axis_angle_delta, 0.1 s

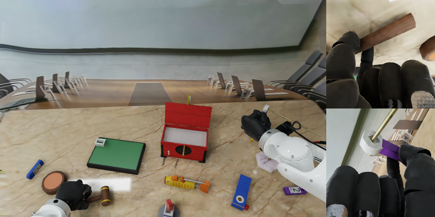R 559 -344 209, 62 -61 -49, -71 -71 -1, 10, tips 14 -134 184, 14 -155 183, -3 -130 114, 11 -124 105, 25 -126 96. L 374 285 18, 5 -39 -92, 97 22 -4, 12, tips -7 143 198, -10 155 184, -25 138 99, -4 131 97, 12 130 94. Camera 33 23 810, 70 -2 -71, -5 -100 -2

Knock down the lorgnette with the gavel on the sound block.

right position: -0.6 -0.6 0.1; rotation: 0.89 -0.45 -0.02 0.3; gripper: 0.0; thumb: 0.0 0.0 0.0; index: 0.0 0.0 0.0
left position: 0.5 1.4 4.9; rotation: -0.68 0.46 0.57 8.5; gripper: 0.0; thumb: 0.0 0.0 0.0
